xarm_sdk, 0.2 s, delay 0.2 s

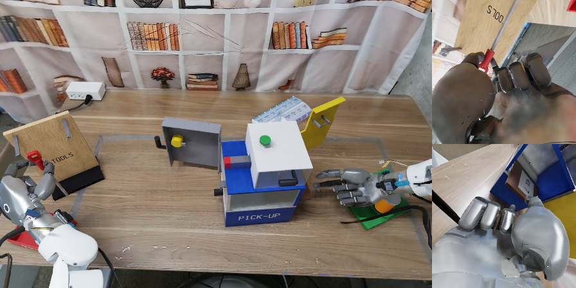R 511 -222 116, -1 100 -9, 0 9 100, 31, tips -56 -136 238, -53 -176 237, -21 -135 138, -1 -137 134, 13 -143 127. L 505 510 216, 94 3 -33, -2 100 2, 13, tips -60 154 215, -60 177 215, -33 154 123, -15 157 118, 1 164 112. Camera 107 65 789, 63 0 -78, 0 -100 0
right.set_servo_cartesian([510.9, -222.3, 116.2, 95.4, -0.2, -179.5])
right.set_gripper_position(281)
right.move_thumb(-56.2, -135.9, 237.8)
right.move_index(-52.6, -175.9, 237.3)
right.move_middle(-20.8, -135.1, 138.1)
right.move_ring(-0.6, -136.7, 133.6)
right.move_little(13.3, -142.7, 127.1)
left.set_servo_cartesian([505.3, 509.7, 216.4, 175.9, 70.6, 177.4])
left.set_gripper_position(116)
left.move_thumb(-59.7, 153.7, 214.6)
left.move_index(-59.8, 177.0, 214.9)
left.move_middle(-32.7, 154.1, 123.5)
left.move_ring(-14.6, 157.1, 117.6)
left.move_little(1.0, 164.0, 112.5)

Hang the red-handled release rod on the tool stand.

right.set_servo_cartesian([511.0, -222.2, 116.3, 95.5, -0.2, -179.5])
right.set_gripper_position(298)
right.move_thumb(-56.1, -136.1, 237.7)
right.move_index(-52.5, -175.6, 237.2)
left.set_servo_cartesian([531.1, 470.3, 217.3, 175.3, 71.0, 176.9])
left.set_gripper_position(0)
left.move_thumb(-59.6, 153.7, 214.6)
